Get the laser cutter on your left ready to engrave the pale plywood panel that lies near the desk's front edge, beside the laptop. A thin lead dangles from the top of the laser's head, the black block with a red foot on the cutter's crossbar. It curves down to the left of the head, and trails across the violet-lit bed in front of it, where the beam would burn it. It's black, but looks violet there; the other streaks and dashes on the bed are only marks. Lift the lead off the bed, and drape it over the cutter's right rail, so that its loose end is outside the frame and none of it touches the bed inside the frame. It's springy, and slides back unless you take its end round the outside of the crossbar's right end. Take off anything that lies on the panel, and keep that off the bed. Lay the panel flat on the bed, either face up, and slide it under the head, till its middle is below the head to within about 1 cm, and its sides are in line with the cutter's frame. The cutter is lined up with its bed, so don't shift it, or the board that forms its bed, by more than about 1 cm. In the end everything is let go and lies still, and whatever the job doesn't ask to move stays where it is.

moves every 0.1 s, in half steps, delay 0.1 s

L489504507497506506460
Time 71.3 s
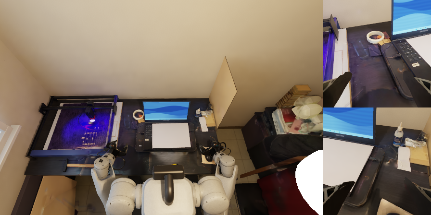C557 R580786363475559577596502529082e574770240 L433782361521556580596501474083e445772241

L478508516493512513460
L450512535487526529460
L433516550482538538475
L416518558479542546487
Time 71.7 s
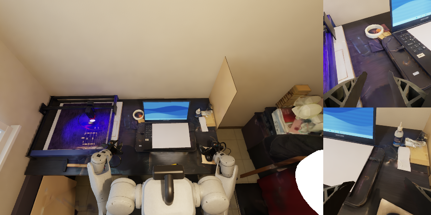C557 R580786363475559577596502529082e574770240 L425785367524567570589513457028e429767249

L416518560477544548500
L414516560477544548500
L409514561479544548500
L409514561479542548500
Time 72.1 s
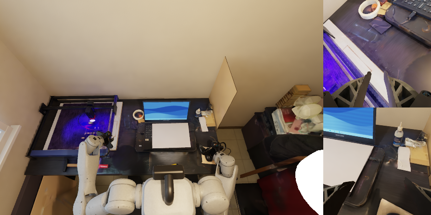C557 R580786363475559577596502529082e574770240 L410791378520584550562529427025e404752268

L409510561477542548500
L409506565479542546500
L410500571481542544500e506454617
L423506569482540542500e523466613
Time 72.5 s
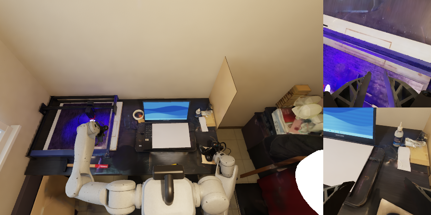C557 R580786363475559577596502529082e574770240 L391797388502595530524529407025e399739290

L427512565481540544500
L444530557482540542500
L457546548480540540500
L475558534483532530500
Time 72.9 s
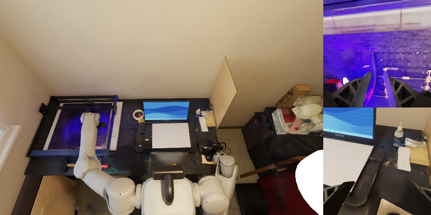C557 R580786363475559577596502529082e574770240 L377805398477596518487516402025e406736308

L485560525488522521500
L493546511495512510500
L502530504
L498514500
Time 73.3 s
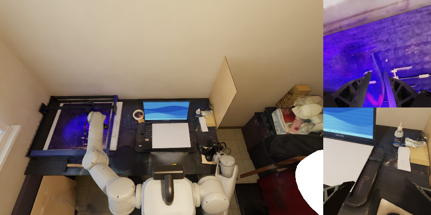C557 R580786363475559577596502529082e574770240 L374814402470594517476510403025e412737315

L500508498
hold
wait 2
L498504500
L494506499
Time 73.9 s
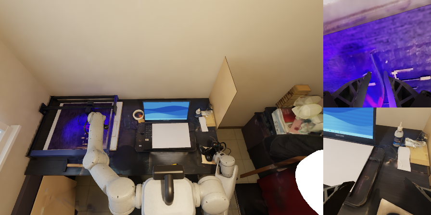C557 R580786363475559577596502529082e574770240 L374815401471594517476509404025e413737316

L492506499
L494502501
L494502501
L494502503
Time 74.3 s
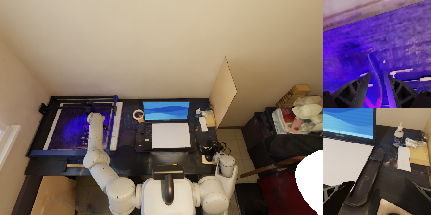C557 R580786363475559577596502529082e574770240 L373816401471594517476509403025e414737316

L492504501
L494502501
L496504502
L500506504
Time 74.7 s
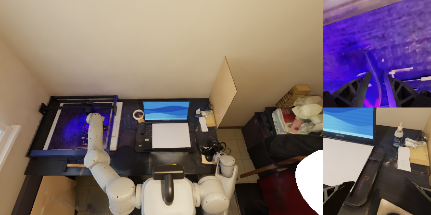C557 R580786363475559577596502529082e574770240 L371817401470594516476509403025e414737317

L502508502
L500500500
L500500500
hold
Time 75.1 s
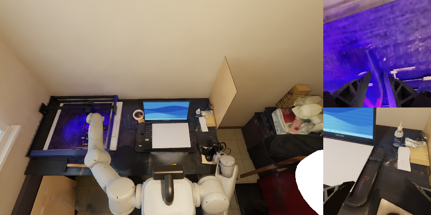C557 R580786363475559577596502529082e574770240 L371817401470594517475509404024e415737317

hold
hold
hold
L500502500500500500476
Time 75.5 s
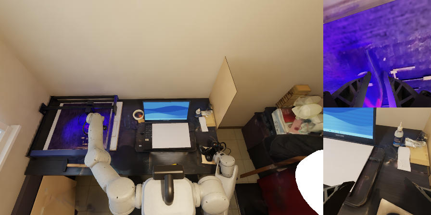C557 R580786363475559577596502529082e574770240 L371817401470594517475509404024e415737318

L500502500500500500476
L502502500500500500489
L502502500
hold
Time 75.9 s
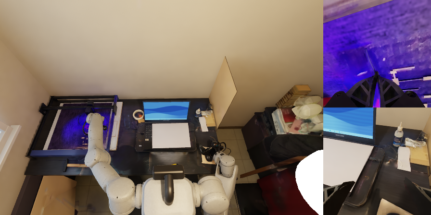C557 R580786363475559577596502529082e574770240 L371818401470594517476509403003e415737317

hold
L506482501
L512462501
L520430502506496499498
L530412499511490495498
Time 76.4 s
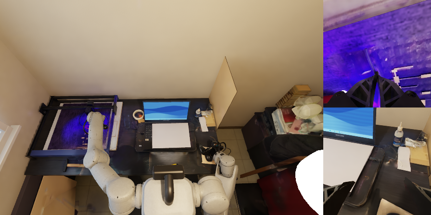C557 R580786363475559577596502529082e574770240 L375811402471594517477510403003e412737314

L553424497519480490498
L569442497528472485498
L579460492530470481498
L581464490532466479498
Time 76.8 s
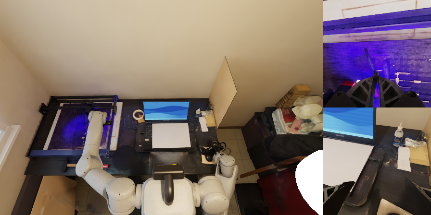C557 R580786363475559577596502529082e574770240 L390797402477593529499530405003e405738304

L587470495532466479498
L593474497532466479498
L606488507532466479498e504528476
L617498518530468479498e525542492
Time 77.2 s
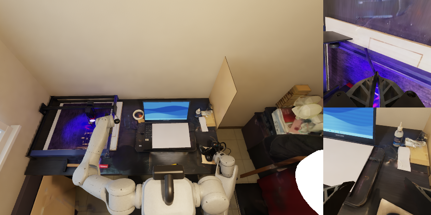C557 R580786363475559577596502529082e574770240 L409791403481586547531551419003e405744297

L628506525530470479498
L630506531532470479498
L600514546528472479498
L566518565528472479498e617586520
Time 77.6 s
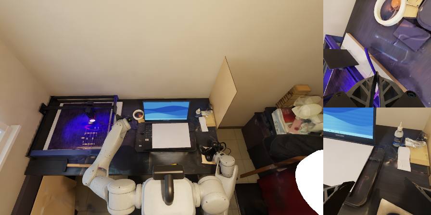C557 R580786363475559577596502529082e574770240 L432792411480577561554560441003e417756298

L509524587526470481498e628572529
L486536599522474478498
L462532595516478483498
L461522587511484487498
